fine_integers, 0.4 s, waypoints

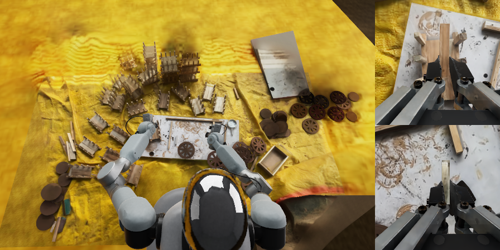R 561 -110 381, 45 -1 -89, -24 -97 -11, 9. L 618 316 418, 46 6 -89, 13 -99 1, 12. Camera 52 57 1806, 38 0 -93, 1 -100 0
56136,-11030,38137,-29823,3964,-7046,876,61823,31607,41776,-30212,-2000,-7362,1158

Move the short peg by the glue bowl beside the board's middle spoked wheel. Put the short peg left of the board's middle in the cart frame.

55311,-1245,35995,-29453,3051,-7002,0,62080,32420,35298,-30168,-2229,-7229,0
